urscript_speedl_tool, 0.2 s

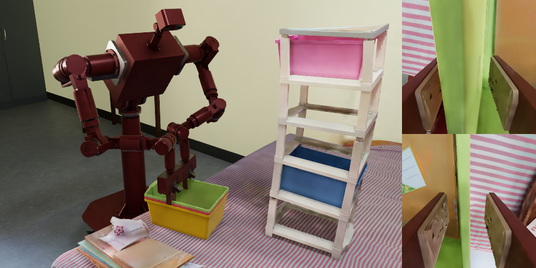R -132 832 1427, 0 100 0, -44 0 -90, 26. L -68 867 1639, 5 99 10, -43 11 -90, 31. Camera 1000, 0 34 94, 100 0 0

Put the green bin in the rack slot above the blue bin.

speedl(in_tool([0.002, -0.003, -0.006, -0.02, -0.02, 0.01]), a=5) # right
rq_move(255) # right
speedl(in_tool([0.005, 0.003, -0.008, 0.01, -0.02, 0.00]), a=5) # left
rq_move(224) # left
